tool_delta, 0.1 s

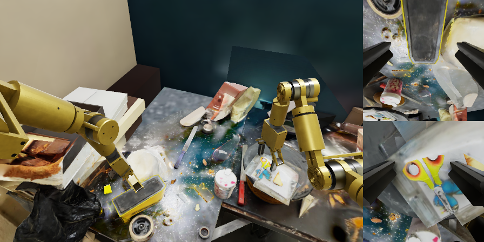R 371 742 572, 13 99 4, 31 -1 -95, 77. L -166 712 449, 21 97 15, -58 0 81, 89. Camera 879, 0 66 75, 100 0 0

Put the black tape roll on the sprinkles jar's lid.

R499500501500500500503 L500500500500500500502
